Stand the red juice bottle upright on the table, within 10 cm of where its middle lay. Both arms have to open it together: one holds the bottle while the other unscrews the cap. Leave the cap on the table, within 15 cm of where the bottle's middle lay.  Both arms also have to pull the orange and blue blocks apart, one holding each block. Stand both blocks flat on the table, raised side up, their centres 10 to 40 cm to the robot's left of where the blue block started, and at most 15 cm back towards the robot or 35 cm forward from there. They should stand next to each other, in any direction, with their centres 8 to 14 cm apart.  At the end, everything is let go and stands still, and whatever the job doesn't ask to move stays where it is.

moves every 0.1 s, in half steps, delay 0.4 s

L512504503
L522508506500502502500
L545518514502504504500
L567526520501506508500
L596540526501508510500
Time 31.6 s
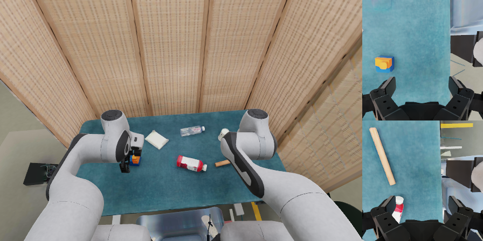C550 R566699353501600495500495400085e565610239 L438698351498600497501497400085e441611235

L616554532499508512500
L633566540499510512500
L641572544497510512500
L646572547497510514500
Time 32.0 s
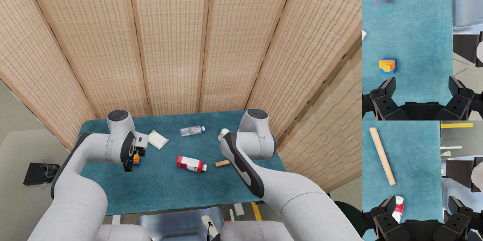C550 R566699353501600495500495400085e565610239 L444698354494600500497500400085e442610237

L648568551495510514500
L648566555495512514500
L645566559497512516500
L643568563499512516500
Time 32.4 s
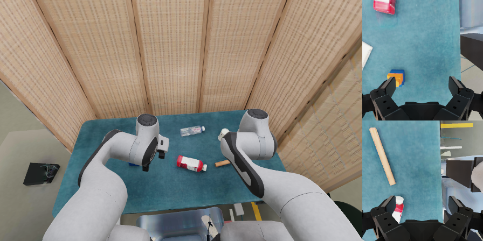C550 R566699353501600495500495400085e565610239 L464706358486599504491502400085e444607246

L645568563499512516500
L647570561497512516500
L651570561497512516500
L649576559497512516500
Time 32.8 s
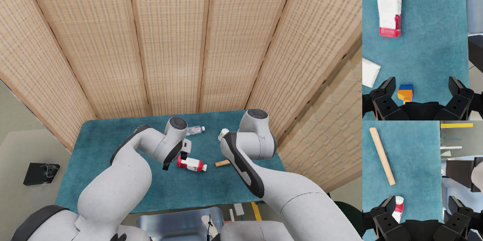C550 R566699353501600495500495400085e565610239 L485713364479598506484503401085e448604263

L648578557497510516500
L626592555497508516500
L604602553497508514500
L562608546497504512500
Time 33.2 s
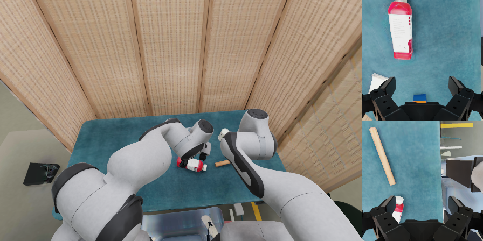C550 R566699353501600495500495400085e565610239 L506721371472595510476503403085e454606285

L529608539497502510500
L503590530497500508500
L496570520
L499540516
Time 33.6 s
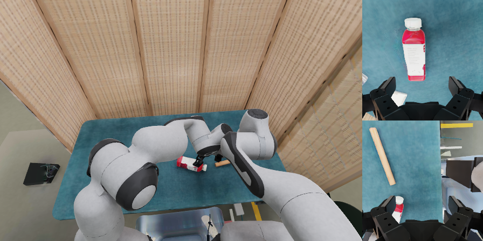C550 R566700353501600495500495400085e565610239 L523733377467594512470502405085e460614305

L503520512
L505510510
L507508511
L505510508
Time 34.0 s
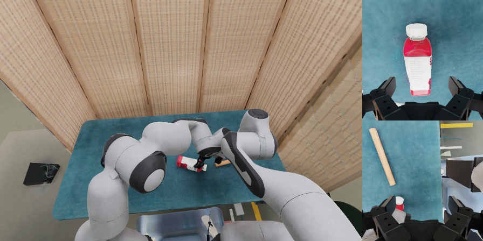C550 R566699353501600495500495400085e565610239 L522744380465593509470498405085e463619314

L505510508
L503510508
L503510508
L503510508
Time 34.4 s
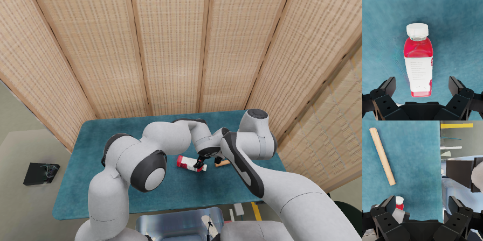C550 R566699353501600495500495400085e565610239 L522744380465593509470498405085e463620315

L503510508
L503510508
L505512506
L506512505
L504510502
L504508502
L502504502
L502504502
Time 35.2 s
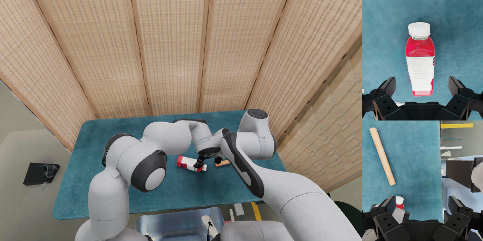C550 R566699353501600495500495400085e565610239 L523744381464593511470500405085e463620315

L502504502
L502504502
L502504502
L502504502
L502504502
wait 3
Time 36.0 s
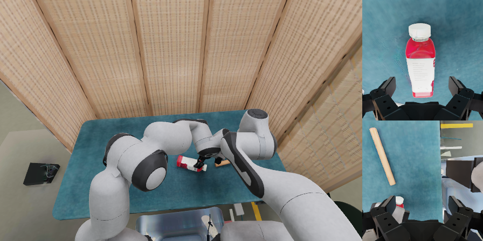C550 R566699353501600495500495400085e565610239 L523745381464593511470500405085e464621316

hold
hold
L496506500
L492514501500498500500
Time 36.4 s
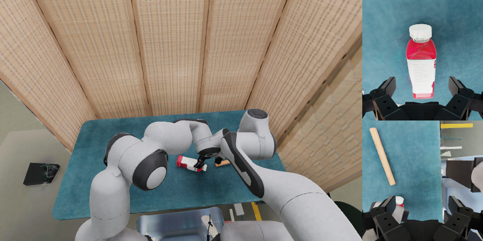C550 R566699353501600495500495400085e565610239 L523746381464593511470499405085e464621316

L486532505
L481546508500496500500
L477556506
L478560504
L478560502
L480554500
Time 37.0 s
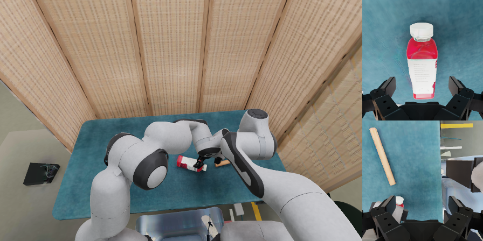C550 R566699353501600495500495400085e565610239 L522748382464593511471500404085e464622318

L484538497
L486528495
L488522495
L488518495
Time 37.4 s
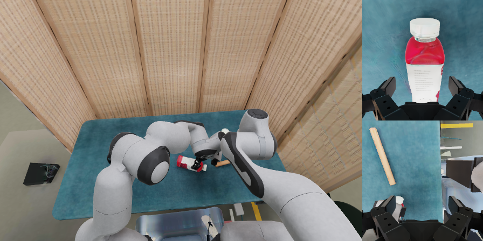C550 R566699353501600495500495400085e565610239 L518757384463592510472499404085e465626322

L488518495
L491516493
L491516493
L490516495
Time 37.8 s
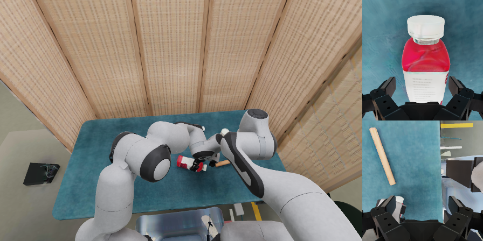C550 R566699353501600495500495400085e565610239 L517762384463592510472499404085e465628324

L488516495
L490512495
L493508493
L495504494
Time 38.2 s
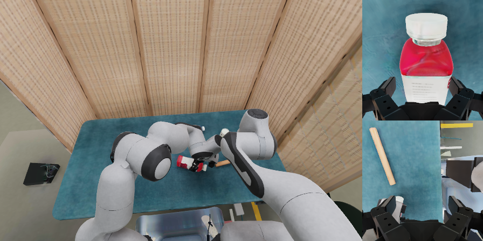C550 R566699353501600495500495400085e565610239 L516764385463592510472499404085e466629325

L495500492
L495498494
L495498494
L495498494
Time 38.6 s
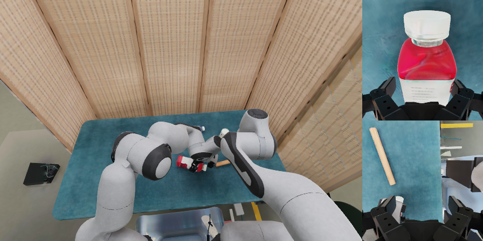C550 R566699353501600495500495400085e565610239 L516766385463592510472499404085e466630325

L495498494
L495498494
L495498494
L495496494
L494494495
L496492498
L496492500
L496490502
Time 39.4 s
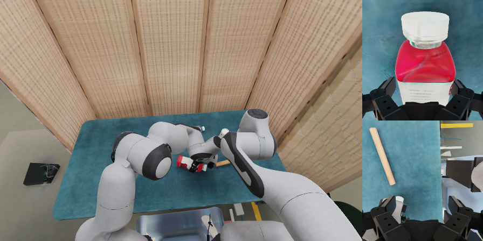C550 R566699353501600495500495400085e565610239 L516767384464593510472499404085e466630326

L496490500502500500460
L496490500502500500460
L496490500502500500460
L496490500500500500460
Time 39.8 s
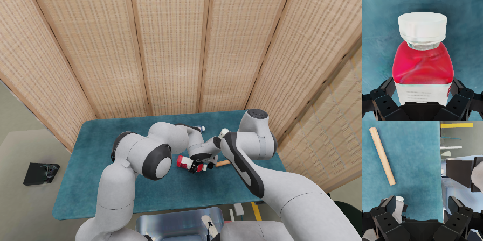C550 R566699353501600495500495400085e565610239 L515767384464593510472499404085e466630325

L494486497500500500460
L494486499500498500460
L494486499500498500460
L494486499
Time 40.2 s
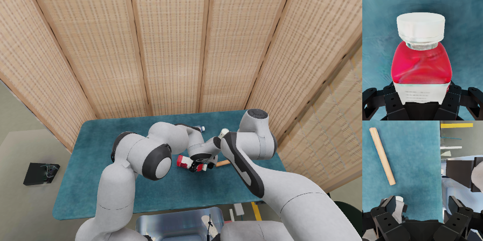C550 R566699353501600495500495400085e565610239 L516767384464593510472500404057e466630325

L494486499
L494486497
L494488497
L496476498498500496490
L496466498499500494490
L498442498495500486490
L500420496492500479490
L500408496489502469490
L498402498487504463490
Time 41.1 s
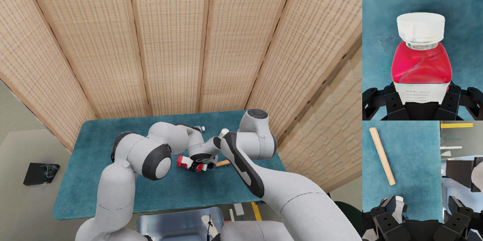C550 R566699353501600495500495400085e565610239 L516766384465593511472500404057e465629325

L492414497486506457490
L488428495486506453490
R494500503500504500500 L489440493486506451490
R487500507500508500500 L493448493486506449490
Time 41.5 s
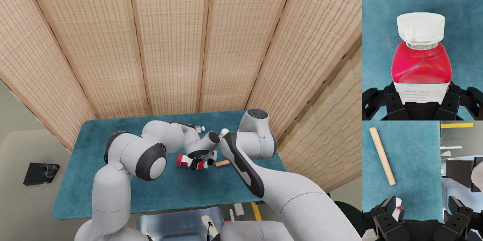C550 R566699353501600495500495400085e565610239 L517758384478597506474500403057e459624322

R477498514500516500500 L495450494486506449490
R466498521500522498500 L498448496488504449490
R451496532500532496500 L502448498490504449490
R440494541500538496500 L504448502490504449490
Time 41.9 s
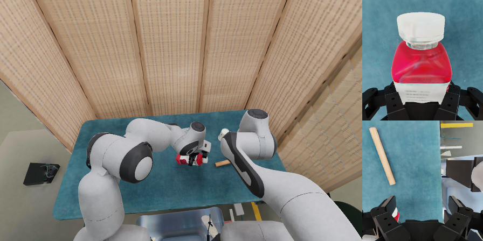C550 R566699353500600495500495400085e565610239 L516751384503600497474498404057e449618317

R429492550498544496500 L506452503491504447490
R425492558498548496500 L510458505491504445490
R422492563498552498500 L515466507489504443490
R420494565498554498500 L523472508487504439490
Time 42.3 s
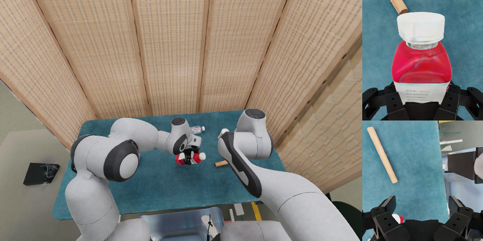C550 R560699355499600497486497401085e564610240 L515746383528595490474497404057e440617316

R420494565496554498500 L529476509486504435490
R422494563496554498500 L535476511484504432490
R422492565498554498500 L537476513484502430490
R424492566498554498500 L539472515484502428490
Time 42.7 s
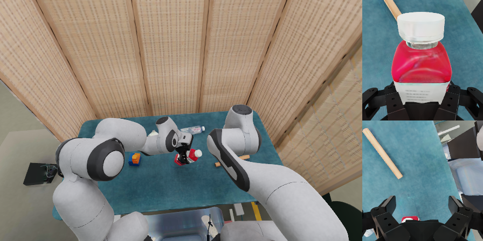C550 R548698362499600499462498407085e562608246 L512742382548587485473498404056e428618316

R424492566498554498500 L538466521484500426490
R422494565498554500500 L538460525486500427490
R420494565498554500500 L536456527488498431490
R420494565498552500500 L534454529489498437490
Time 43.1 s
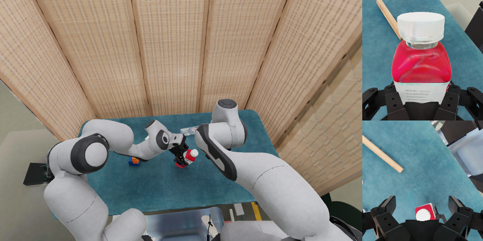C550 R536697368500600499439499421085e560605254 L512744380566572478472497404056e414627322

R424500562498550500500 L530462529493498445490
R431504560498546500500 L528472529496498453490
R443526553498540500500 L524486528499498464490
R456538548498532498500 L522494526500498472490
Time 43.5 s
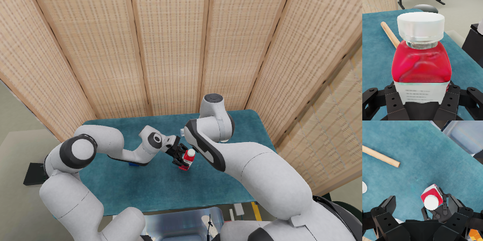C550 R525696375500600500420500440085e557604263 L513745380582552473471496404056e401640327

R472538540498522496500 L520490524500498478490
R485540531498514496500 L520486524502500480490
R494536526501510494500 L522484524504500482490
R500532524501506494500 L520486522503500484490
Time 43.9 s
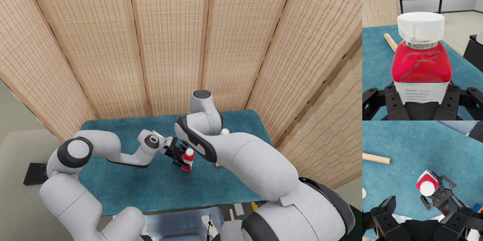C550 R515698381498600500409498458085e556603271 L514747381587541473472497404056e396649329

R502528520501504494500 L520488522503500484490
R503526516501504494500 L520490522503500484490
R505522514503504494500 L518490522503500484490
R505522512503502492500 L518494520503500484490
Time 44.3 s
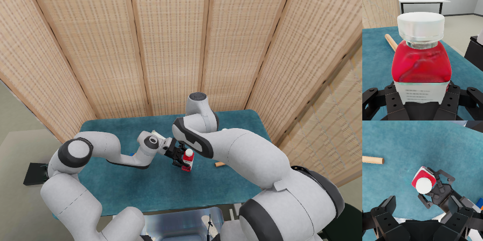C550 R512704383497600499407497464085e556603277 L514748381588540473472497404056e395651330

R507522513503502492500 L518498520503500484490
R507524511501502492500 L518502522503500484490
R507524511501502494500 L518504522503500484490
R507518511501502494500 L520504520503498484490
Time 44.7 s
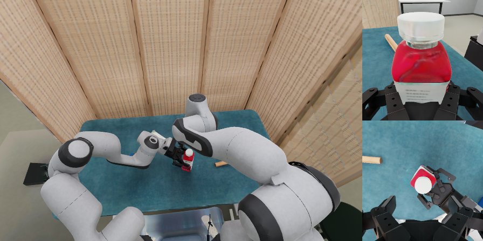C550 R512706384497600499406497465085e556604279 L514748381588540473472497404056e395651330

R507514513503500494500 L520504520503498486490
R507508511503500494500 L520504520503498486490
R507506511503500494500 L520504520503498486490
R507506511503500492500 L520504520503498486490
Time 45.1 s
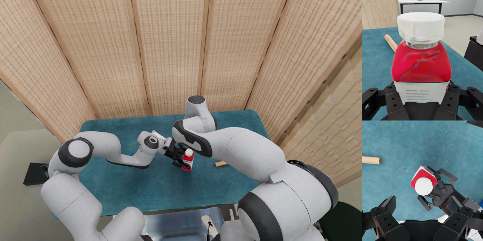C550 R512709383497600499406497465085e556604280 L514748381588539472471497404056e395652330

R507506511503500492500 L520504520503498486490
R507506511503500494500 L520504520503498486490
R507506511503502494500 L520504520503498486490
R507506509501502494500 L516504519501498488490
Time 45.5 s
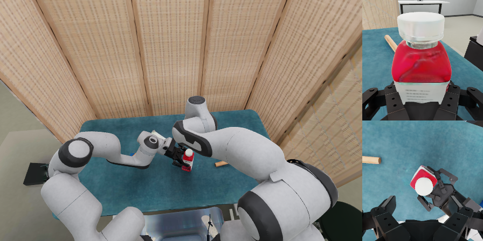C550 R512709384497600499406497465085e556604280 L514748381588539472471497404056e395652330

R507506509501502494500 L513504515501498492490
R507506509501502494500 L507504511
R507506509501502494500 L501504506
R507506509501502494500 L500504504
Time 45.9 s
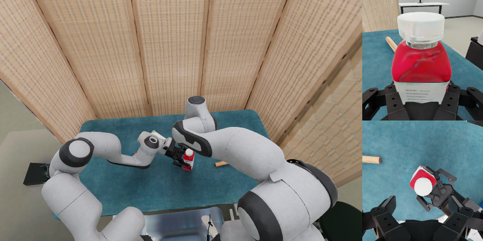C550 R512709384497600499406497465085e556604280 L516748382589536473471499404056e395654331

R507506509501500494500 L500504502
R505506508 L500504502
R501504508 L500504502
R499502508 L500504504
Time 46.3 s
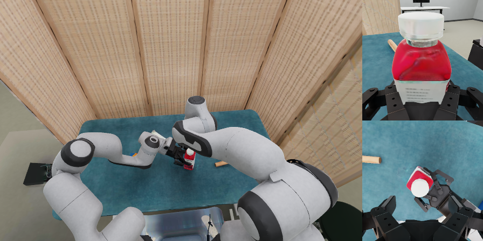C550 R512709384498600499406498465085e556604281 L517748383590534473472499404056e395656332

R499500508 L500504504
R499500508 L500504504
R499500508 L500504504
R499500508 L500504504
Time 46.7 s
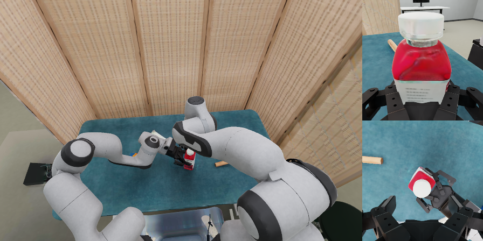C550 R513710384499600499406499465085e556604281 L517748383590534473472499404056e395656332

R497498506 L500504504
R497498506 L498504504
R498498504 L498504504
L498504504
